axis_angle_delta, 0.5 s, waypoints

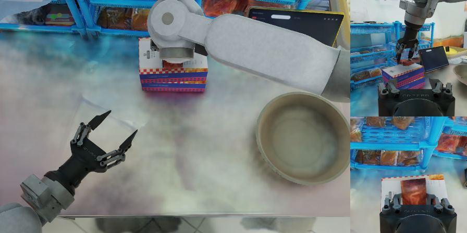R 613 -8 146, 42 0 -91, -1 -100 -1, 57. L 400 104 181, 78 -59 -21, -60 -80 0, 75. Camera 157 -1 872, 35 -2 -94, -1 -100 2

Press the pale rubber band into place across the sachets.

right position: 0.9 0.0 -1.1; rotation: -0.50 -0.56 0.66 0.2; gripper: 4.4
left position: -0.1 1.1 -0.3; rotation: 0.90 0.40 -0.16 0.2; gripper: 7.5
